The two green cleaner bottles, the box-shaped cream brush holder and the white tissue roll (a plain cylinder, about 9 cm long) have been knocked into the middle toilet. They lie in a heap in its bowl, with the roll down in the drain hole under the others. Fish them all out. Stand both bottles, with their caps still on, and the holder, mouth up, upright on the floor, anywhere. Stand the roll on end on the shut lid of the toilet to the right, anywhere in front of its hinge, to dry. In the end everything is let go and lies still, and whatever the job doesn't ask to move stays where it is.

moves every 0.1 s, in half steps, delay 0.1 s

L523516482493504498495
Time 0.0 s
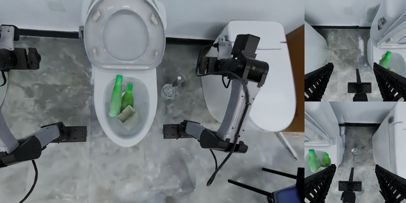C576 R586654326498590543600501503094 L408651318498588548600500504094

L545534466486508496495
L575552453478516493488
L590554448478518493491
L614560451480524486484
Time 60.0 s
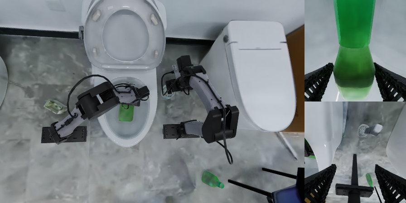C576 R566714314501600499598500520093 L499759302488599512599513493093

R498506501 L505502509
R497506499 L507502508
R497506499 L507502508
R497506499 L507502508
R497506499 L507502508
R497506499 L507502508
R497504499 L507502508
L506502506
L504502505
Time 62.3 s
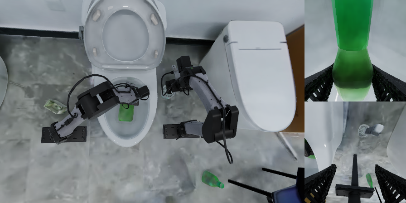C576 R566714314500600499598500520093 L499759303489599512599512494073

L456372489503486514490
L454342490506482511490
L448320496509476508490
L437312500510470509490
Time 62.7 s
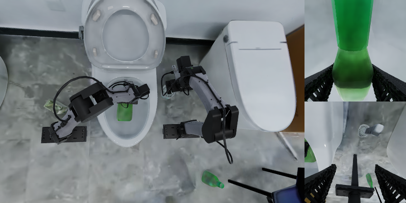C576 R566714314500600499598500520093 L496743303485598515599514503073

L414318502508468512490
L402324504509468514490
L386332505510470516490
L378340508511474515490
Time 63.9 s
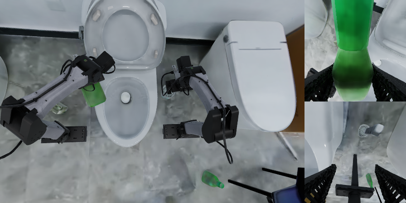C576 R566714314500600499598500520093 L446696316465591523584520550073

L422476514513498514490
L448482507512502511490
L467480503509506508490
L475480500509506508490
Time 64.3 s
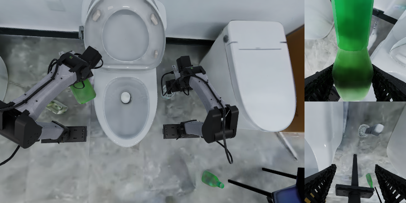C576 R566715314500600499598500520093 L437696318460589523581522555073

L484482497504506507490
L491486492502506506490
L490486491502506506490
L491486492502506506490
L491486492502506506490
L491486492502506506490
L491486492502506506490
L490486491502506506490
L490486491502506506490
L489486493502504506490
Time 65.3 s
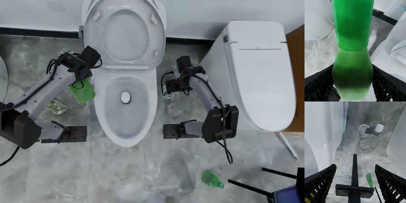C576 R566715314500600499598500520093 L436696318460589524581521555073

L489488493500504506490
L489490493499504504490
L491490492499504504490
L491490492499504504490
L491490492499504504490
L491490492499504504490
L491490492499504504490
L491490492499504504490
L491490492499504504490
L491490492499504504490
L491490492
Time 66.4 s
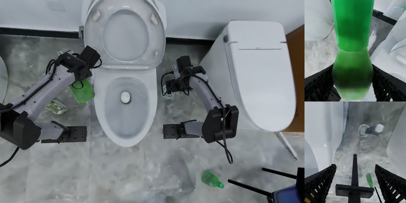C576 R566715314500600499598500520093 L436695318460588525581521554073

L491492492
L494498494
L497502497
L499504498
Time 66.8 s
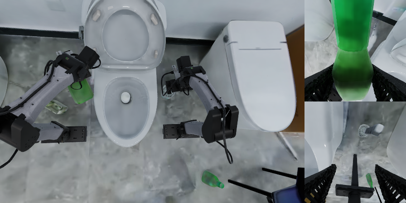C576 R566715314500600499598500520093 L435694318460588525582522553073

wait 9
L475504521513498506490
L450506545525496511490
L424520564533490516490
L407524582542484517490
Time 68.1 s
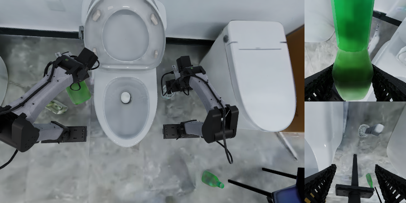C576 R566715314500600499598500520093 L428698318454585526579526556073

L398540592545480521490
L391556596546478524490
L391564596549476528490
L393570595550474529490
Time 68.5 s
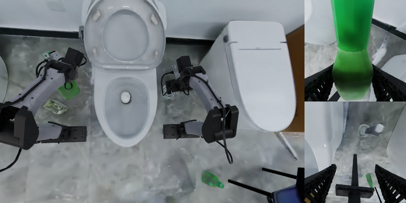C576 R566715314500600499598500520093 L410709325440575528567527569073

L401566593553472531490
L403558594557472531490
L408550603562470534490
L408544607565468535490
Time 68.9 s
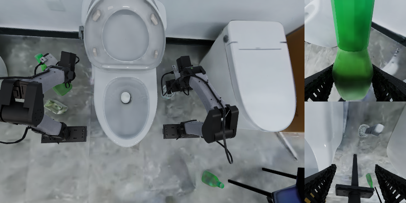C576 R566715314500600499598500520093 L396726331427563527553527580073

L408548601565466537490
L405550593564466540490
L404552592567464543490
L404552585568464545490
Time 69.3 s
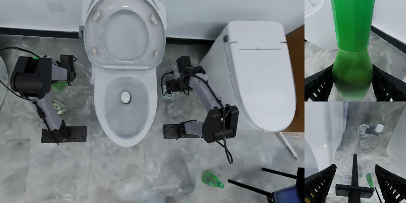C576 R566715314500600499598500520093 L383744339415548523537524590073

L406556578565462543490
L407558568565462543490
L414562559560466539490
L422566545556470536490
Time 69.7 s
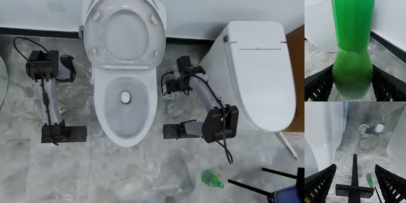C576 R566715314500600499598500520093 L370764349406529517521513597073

L439566531548476528490
L451564525541480522490
L467558515533486516490
L479554511527490510490
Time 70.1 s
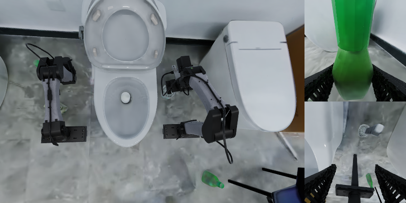C576 R566715314500600499598500520093 L362781353402519511512506599073

L487544504522494507490
L490538501519494506490
L490526501519494506490
L489518499519494506490
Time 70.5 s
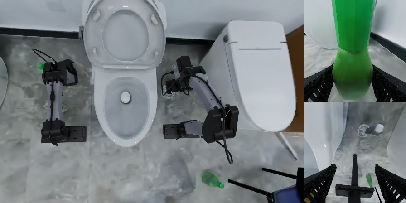C576 R566715314500600499598500520093 L362789353402517510511504599073

L491508499518496504490
L491502499518496504490
L497510497513500502490
L503522497510504499490
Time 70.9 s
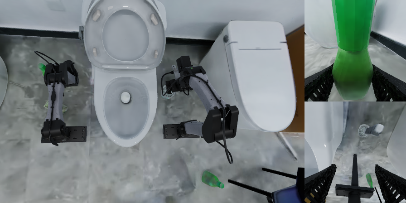C576 R566715314500600499598500520093 L362792353402517510511505599073

L503520497510504499490
L502514499513504500490
L500506506515502501490
L500506506515502501490
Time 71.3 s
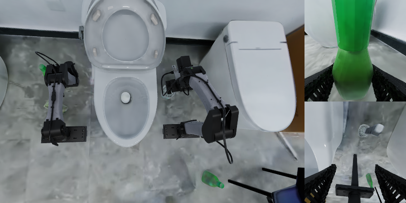C576 R566715314500600499598500520093 L362793352402518509511507599073

L499506504515502499490
L499506503515502499490
L498506501515502499490
L499506503515504499490
L499506503515504499490
L501506502515504499490
L501506502515504499490
L501506502515504499490
L501506502515504499490
R475490508510508499500 L500506500515504499522
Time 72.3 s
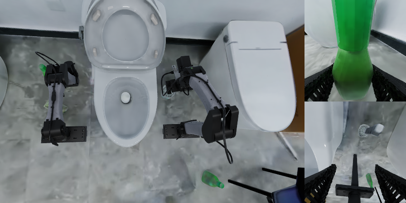C576 R566715314500600499598500520093 L362793352402518509511507599073

R451482517518518498500 L499504496517504501522
R417474516525522500500 L497496505517504501519
R400468517530526500500 L499492509513504500500
R379474511530526500495 L497496505508504499500
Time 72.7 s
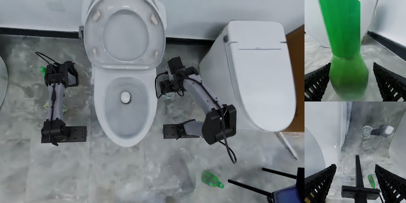C576 R556714313500600502598500519093 L362792353402516510511502599093

R365478512532528500495 L499498504508504499500
R349480515537528502494 L512502498502506489500
R343488517540528505500 L525508494499506477500
R345500517542526511500 L544490485494504464500
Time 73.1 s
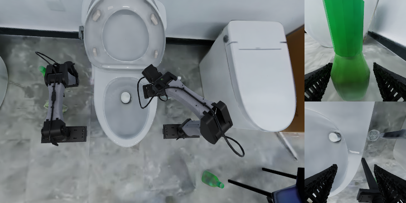C576 R530714308502599513598496518086 L363793349402519509510505599093

R346512520546526516500 L555464494499502454500
R367544518544526517495 L577440491498500446500
R383572516544524517495 L590432484498496439500
R403594518542522519500 L593438481498496444500
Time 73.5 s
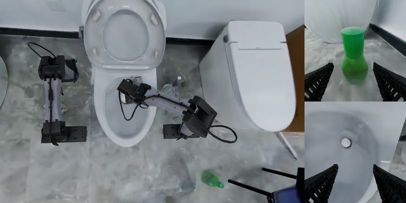C576 R509724303501596527599496514082 L372781350408538509512504599093

R418608519543522521500 L590448480495496449500
R440620522541520522500 L566474478495498460500
R451624523539518521500 L547490476492498471500
R462616530534514520500 L528502478493498479500
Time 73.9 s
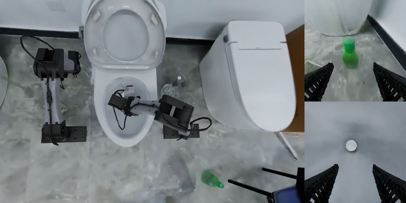C576 R502746301500592539600496509082 L382772352416553511512500599093

R465606535531510517500 L521502482495498485500
R469582546527508516500 L513500489499498490500
R471562552523508511500 L505498496501498496500
R472532549518506511500 L504498499
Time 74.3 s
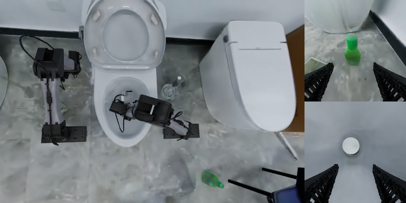C576 R502765302500589545600496507082 L383772350417556509511501599093

R472512543515504508500
R478498541513504506500
R485498537512504504500
R494494527509504501500 L504498499
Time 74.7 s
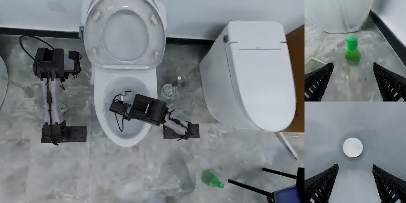C576 R500768304498589546600499507082 L383772350417556509511501599093

R499490517508502499500
R499490517508502499500
R499490517508502499500 L503498501
R499490517508502499500 L503498501
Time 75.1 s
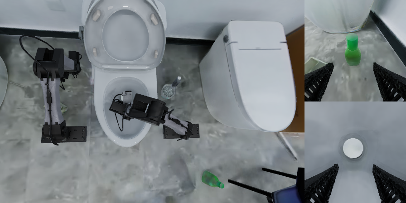C576 R500768304498589546600499506082 L383772350417556508511501599093

R498490518508502499500 L503498501
R498490518508502499500 L503498503
R498490518509502501500 L503498503
R498488518509502501500 L503498503
R498490518508502499500 L503498503
R499490517508502499500 L503498503
R499490517508502499500 L503496503
R498490518508502499500 L503496503
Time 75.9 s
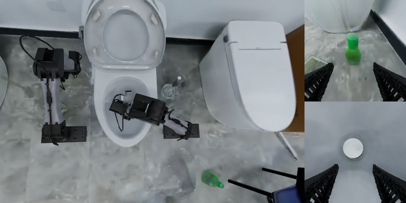C576 R500768304498589546600499506082 L383773349418556508511501599093

R498490518508502499500 L503496503
R498488518509502501500 L501496504
R493496536513502500500 L501496504
R491504554519502500500 L501496504
R486526558513502500494
R479542556508500504494
R480546553506500504500
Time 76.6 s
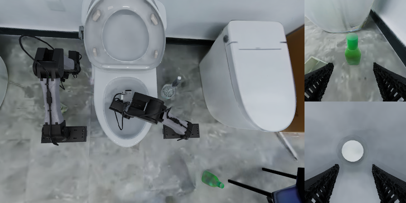C576 R500771307499588547600498506078 L383772350418557508511501599093

R481544551506498504500
R482538546504500505500
R483534544504500505500
R485522537504500505500
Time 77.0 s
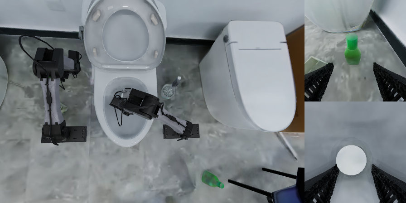C576 R499780312499588547600498506077 L383772350418557509511501599093

R488516532506500504500
R489508525
R489506523
R491500522
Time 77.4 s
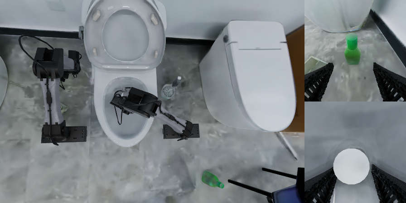C576 R499782313498588547600498506077 L383772350418557509511501599093

R490498520505502503500
R492496520
R492496520
R492496520
R493496522
R492496520
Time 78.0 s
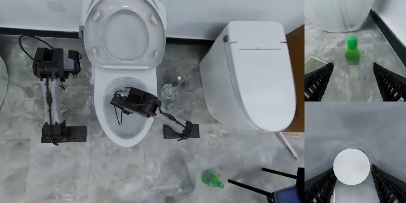C576 R499782313498588547600499506077 L383772350418557509511501599093

R494498519
R497498516
R496500514
R498500513
R496498514
R498500513
R498500513
R498500513
R498500513
R498500513
R498500513
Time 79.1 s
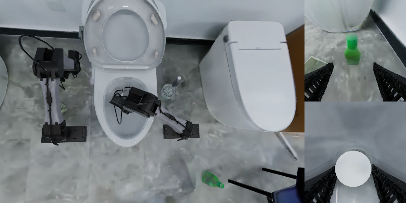C576 R498782314498588547600500506077 L383772350418557509511501599093

R499498511
R498498507
R497498505
R497498505
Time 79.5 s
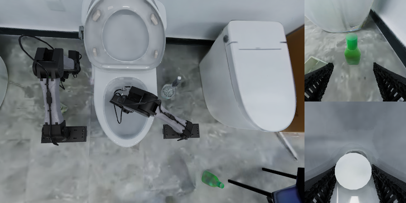C576 R498782315498588548600500505077 L383772350418557509511501599093

R499498504
R499498504
R499498504
R499498504
R499498504
R501498504
R501498504
R501498504
R501498504
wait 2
R501498502502500499460
R501498502502500499460
R503500501499500498460
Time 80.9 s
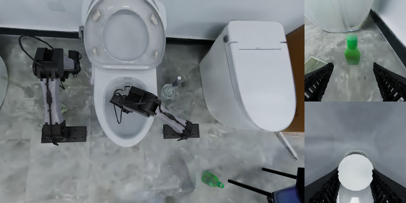C576 R498782316498587549600500505055 L383772350418557509511501599093

R500500500500500500460
R500500500500500500460
R502500499500500500460
R509484497499500496490
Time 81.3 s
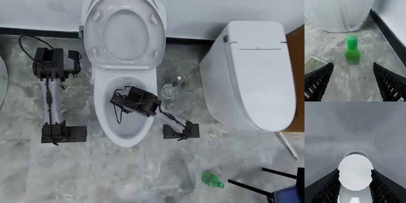C576 R498782316498587549600499506055 L383772350418557509511501599093

R516468492497500492490
R520450491497500491490
R520430491497500491490
R518404492498504494490
R516388492497508497490
R526376483496514495490
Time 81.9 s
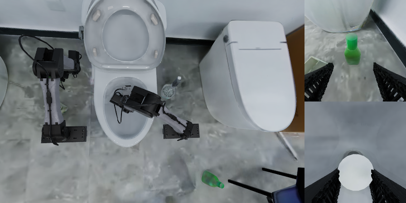C576 R499773315499588548600498506055 L383772350418557509511501599093

R536372475494520494490
R549362464490528495490
R559354457486532496490
R560340459485538499490
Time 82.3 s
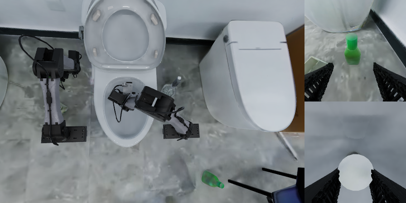C576 R501753314502588547600500496055 L383772350418557509511501599093

R559332463486542503490
R569334462484542503490
R576334464484544503490
R592340465484544503490
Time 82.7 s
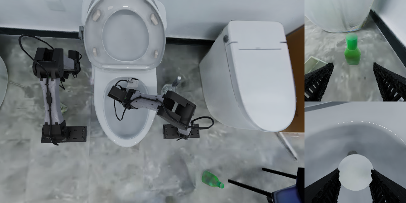C576 R506727312505589545598505479055 L383772350418557509511501599093

R602346463482544502490
R616362461482542502490
R624370462482540502490
R638386464482540502490
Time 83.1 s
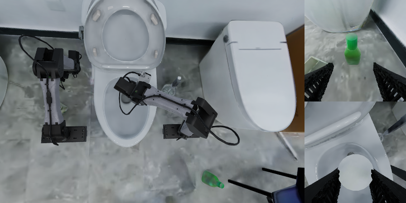C576 R519705312510591541591509460055 L383772350418557509511501599093

R643396466484538501490
R652412468483536499490
R654426467482530498490
R656438468482528498490
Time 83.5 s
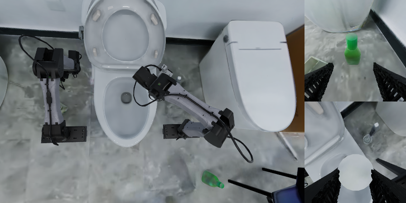C576 R541691313517592536580509441055 L383772350418557509511501599093

R655446466482526498490
R652450468485526499490
R646454470485524501490
R642458471488522502490
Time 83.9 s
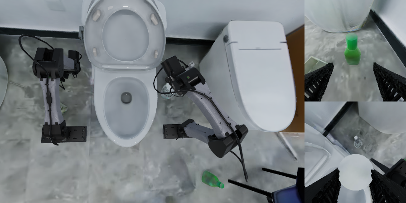C576 R567684314526592529565506424055 L383772350418557509511501599093

R638460472492522503490
R634468484494522502490
R626476499497522503490
R606478500499518504490
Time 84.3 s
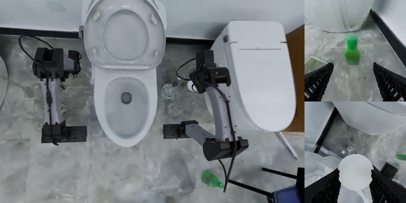C576 R594679313533592520546503411055 L383772350418557509511501599093

R585484501501514504490
R549484502504508505490
R527484506508504506490
R507484508509500508490
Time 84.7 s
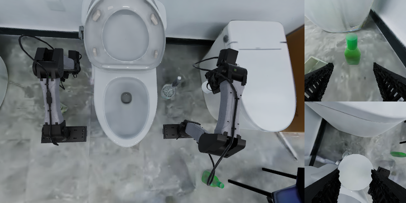C576 R608678312536592513537499407055 L383772350418557509511501599093

R500486506509498508490
R491488499506498506490
R486490490506500504490
R486490490506500504490
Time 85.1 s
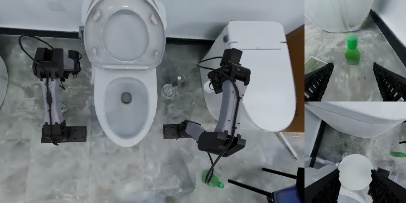C576 R609678312536592513536499407055 L383772350418557509511501599093

R486490490506500504490
R486490490506498504490
R486490490506498504490
R486490490506500504490
R486490490506500504490
R486490490506500504490
R486490490506498504490
R486490490506498504490
R486490490506500504490
R486490490506500504490
R486490490506500504490
R486490490506498504490
R513486500508502504490
R539484510508504504490
R577482508507512502490
R599480513507514502490
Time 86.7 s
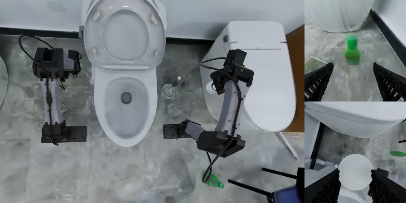C576 R615677311537592511530499405055 L383772350418557509511501599093

R623482507508520499490
R637480504508522497490
R646480501509524497490
R651482502511524494490
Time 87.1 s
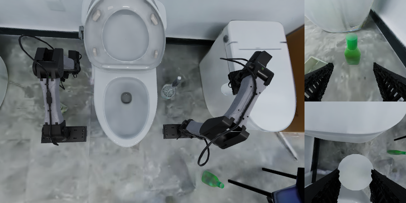C576 R638675308539592503512498401055 L383772350418557509511501599093

R651486497511524494490
R650488494511524494490
R651490491513524494490
R650490489514524491490
